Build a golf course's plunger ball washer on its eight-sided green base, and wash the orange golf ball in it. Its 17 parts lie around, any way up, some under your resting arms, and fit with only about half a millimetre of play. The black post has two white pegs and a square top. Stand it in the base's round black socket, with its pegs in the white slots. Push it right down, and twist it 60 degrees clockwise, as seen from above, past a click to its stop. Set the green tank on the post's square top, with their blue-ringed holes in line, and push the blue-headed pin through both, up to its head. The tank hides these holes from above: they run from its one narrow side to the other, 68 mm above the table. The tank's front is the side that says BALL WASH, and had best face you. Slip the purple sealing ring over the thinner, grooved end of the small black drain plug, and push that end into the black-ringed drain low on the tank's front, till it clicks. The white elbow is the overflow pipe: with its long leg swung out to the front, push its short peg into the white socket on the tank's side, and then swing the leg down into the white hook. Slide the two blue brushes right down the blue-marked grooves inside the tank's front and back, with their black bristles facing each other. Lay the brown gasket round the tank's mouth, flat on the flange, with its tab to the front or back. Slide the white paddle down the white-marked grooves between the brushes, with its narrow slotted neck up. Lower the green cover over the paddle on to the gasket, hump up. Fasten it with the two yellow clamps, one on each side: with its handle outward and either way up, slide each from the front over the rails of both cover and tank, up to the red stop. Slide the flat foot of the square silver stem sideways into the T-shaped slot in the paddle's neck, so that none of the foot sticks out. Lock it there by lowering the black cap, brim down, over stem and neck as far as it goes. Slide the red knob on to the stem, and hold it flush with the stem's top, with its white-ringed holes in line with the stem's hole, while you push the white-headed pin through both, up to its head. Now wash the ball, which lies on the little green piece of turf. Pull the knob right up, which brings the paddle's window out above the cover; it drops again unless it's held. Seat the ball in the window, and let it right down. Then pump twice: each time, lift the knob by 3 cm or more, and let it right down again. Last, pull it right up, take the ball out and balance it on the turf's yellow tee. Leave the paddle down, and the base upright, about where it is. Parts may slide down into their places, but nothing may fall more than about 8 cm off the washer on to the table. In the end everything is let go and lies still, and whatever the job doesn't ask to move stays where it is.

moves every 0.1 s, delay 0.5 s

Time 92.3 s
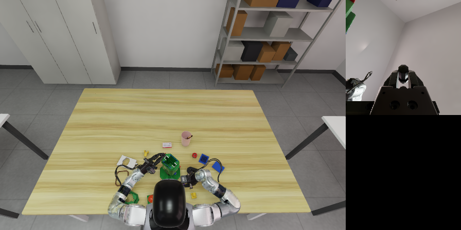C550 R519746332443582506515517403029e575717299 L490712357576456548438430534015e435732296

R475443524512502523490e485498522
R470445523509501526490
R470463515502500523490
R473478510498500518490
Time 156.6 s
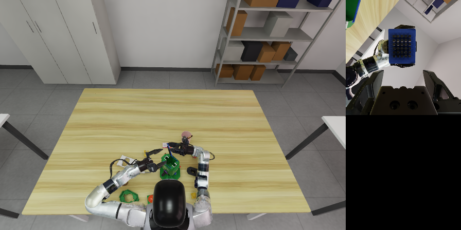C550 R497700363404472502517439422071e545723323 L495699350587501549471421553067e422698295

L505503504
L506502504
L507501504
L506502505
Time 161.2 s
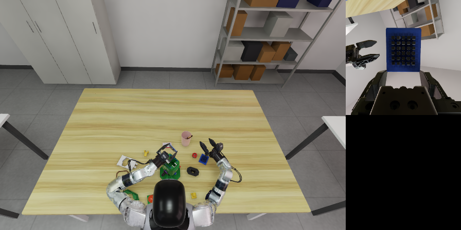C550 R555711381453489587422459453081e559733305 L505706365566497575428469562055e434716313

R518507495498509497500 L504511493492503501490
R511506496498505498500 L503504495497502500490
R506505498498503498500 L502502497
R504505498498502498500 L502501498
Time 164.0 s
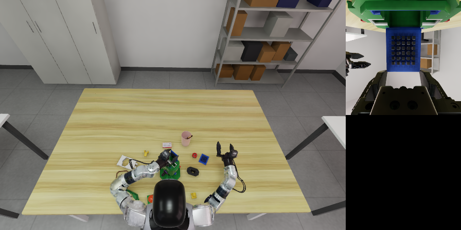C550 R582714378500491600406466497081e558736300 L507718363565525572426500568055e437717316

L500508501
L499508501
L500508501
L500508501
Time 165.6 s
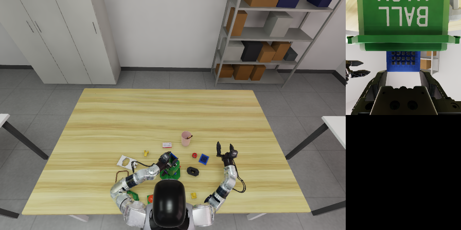C550 R582714378500491600406466497081e558736300 L507727364565524572426499567055e437721313

L500508500
L500507500
L499505500
L500502500
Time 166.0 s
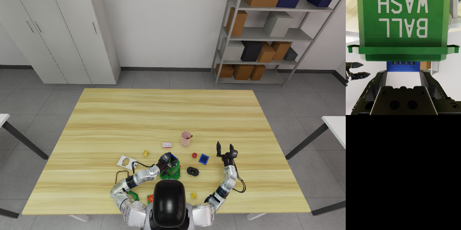C550 R582714378500491600406466497081e558736300 L507729364565525572426499567055e437723312

hold
hold
hold
L500500500500500500514
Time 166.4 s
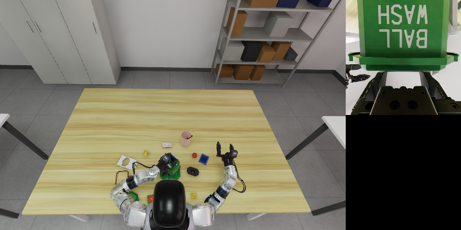C550 R582714378500491600406466497081e558736300 L507731364565525572426499567055e437724311

L500500500500500500508
L500500500500500500506
hold
hold
hold
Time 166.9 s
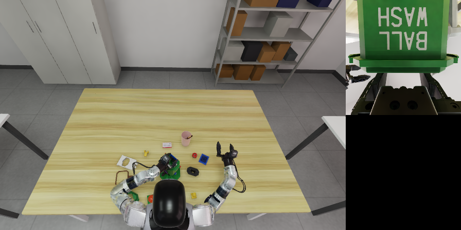C550 R582714378500491600406466497081e558736300 L507732364565525572426499567055e437724311

hold
hold
hold
hold
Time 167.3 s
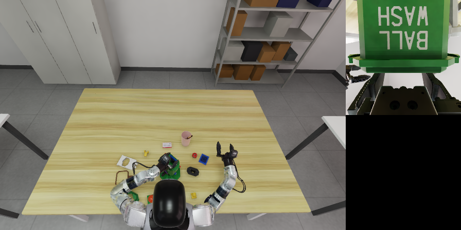C550 R582714378500491600406466497081e558736300 L507732364565525572426499567062e437724311

R500503501499501501486 L498499498
R500506502498501501486 L496499496
R498514505495502502492 L492496491
R496520508492503503500 L489494489
R491536512486505505500 L487488491500500496500
R487547514481507506500 L488484496500500492500
R482557513476508506500 L480478512501496486500
R480559510474508504500 L472475524503492483500
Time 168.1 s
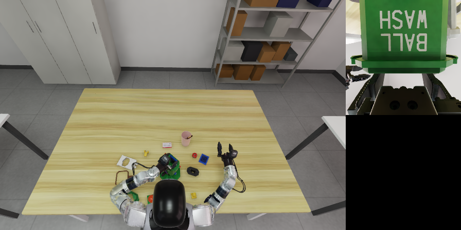C550 R582715379501493600406466498069e558737300 L506732363565525572426499567062e436723310

R477559504473508501500 L457475533504487483500
R474561500472507499500 L448476535505485485500
R472559494472506495500 L440480532505483488500
R472557490472506493500 L437482528505483490500
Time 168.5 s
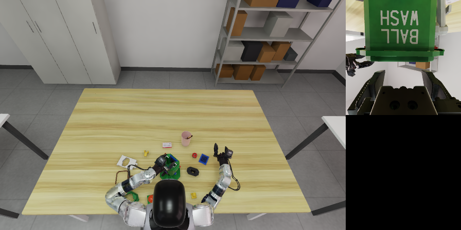C550 R579728382508511599409461511068e554738302 L502729360565522572426502567062e432722306

R471553485473505491500 L434484522505482491500
R472551482474504489500 L432485518505482492500
R478538485480502490500 L431486513505482492500
R483528488485500491500 L430486510505482493500e495499483
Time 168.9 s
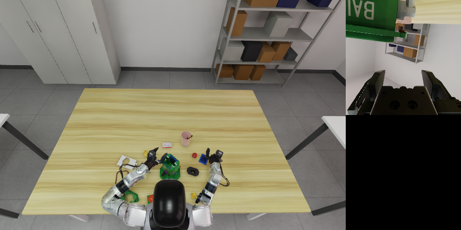C550 R572750383517542589412466533068e546740304 L488723370557509582418514556062e429721301

R490515493492500494500 L430486505505481493500e496500483
R491509496495499496500 L429485502505481494500
R494504499 L430486498505481494500
R494502500 L431485495505481494500
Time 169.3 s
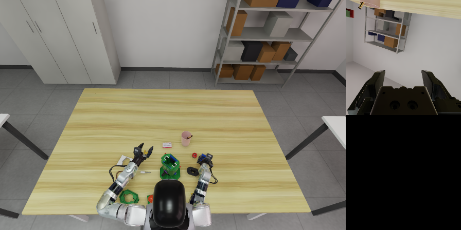C550 R563769377527566570412487546068e538741304 L466720378539501592410520538062e426720295

R494500501 L445486494504485494500
R495499502 L458486494504488495500
R495499502 L473488496503492496500
R495499502 L481491497503494498500
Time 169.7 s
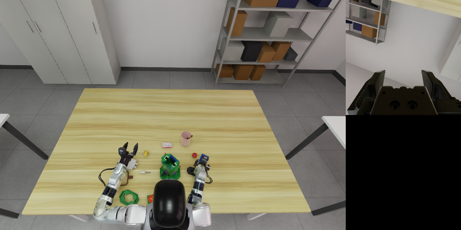C550 R560775374532571562412499548068e536741304 L442718379518496598405526519062e424719289

R497499502 L489493499502497499500
R498499501 L493495499
R499499501 L496497499
L497496499
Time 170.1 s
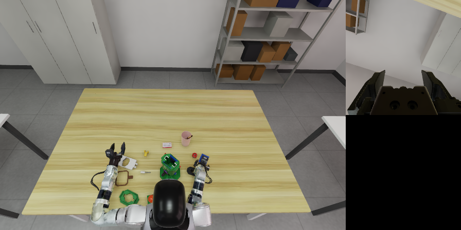C550 R560775373533572562412499547068e536741304 L425716377501492600405532503062e423718285

L497496500
L497497500
L498498500
L499498500
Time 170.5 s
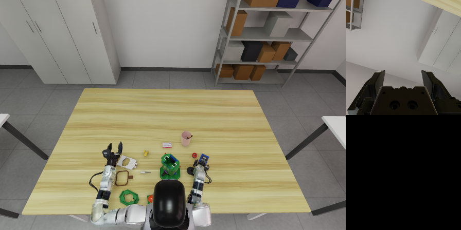C550 R559775373532572562412500547068e535741304 L422715377497490599406533501062e423718285

hold
hold
hold
hold
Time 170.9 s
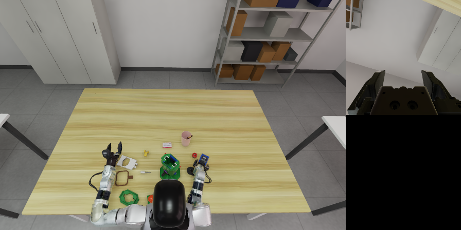C550 R559775374532572562412500547068e535741304 L421714377497490599406533501062e423718285

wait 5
R501504503
R503508506
R503509505
R505509504
R505508503
R506509504
R504507502
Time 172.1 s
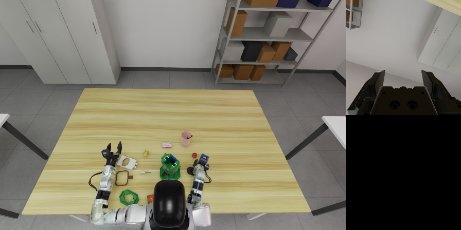C550 R559775374532571562412499547068e535741305 L421714377497490599406533501062e423718285

R504506502
R504506502
R505506503
R505506503
